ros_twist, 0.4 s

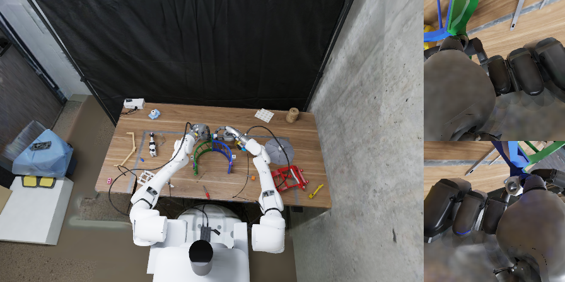R 646 -10 152, -10 76 -64, -99 -8 7, 22, tips -70 -148 229, -69 -180 230, -31 -138 134, -12 -143 127, 7 -146 125. L 642 37 153, 6 -35 -93, 98 18 0, 18, tips -50 156 218, -51 185 219, -18 147 127, 0 153 117, 17 159 112. Camera -125 -11 1378, 51 2 -86, 5 -100 1

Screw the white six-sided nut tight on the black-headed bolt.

right_twist: {linear: {x: 0.000, y: 0.000, z: 0.001}, angular: {x: -0.03, y: 0.64, z: 0.00}}
right_gripper: {position: 0.000}
right_thumb: {thumb_x: 0.000, thumb_y: 0.000, thumb_z: 0.000}
right_index: {index_x: 0.000, index_y: 0.000, index_z: 0.000}
right_middle: {middle_x: 0.000, middle_y: 0.000, middle_z: 0.000}
right_ring: {ring_x: 0.000, ring_y: 0.000, ring_z: 0.000}
right_little: {little_x: 0.000, little_y: 0.000, little_z: 0.000}
left_twist: {linear: {x: -0.001, y: -0.002, z: 0.000}, angular: {x: 0.00, y: 0.00, z: 0.00}}
left_gripper: {position: 0.000}
left_thumb: {thumb_x: 0.000, thumb_y: 0.000, thumb_z: 0.000}
left_index: {index_x: 0.000, index_y: 0.000, index_z: 0.000}
left_middle: {middle_x: 0.000, middle_y: 0.000, middle_z: 0.000}
left_ring: {ring_x: 0.000, ring_y: 0.000, ring_z: 0.000}
left_little: {little_x: 0.000, little_y: 0.000, little_z: 0.000}
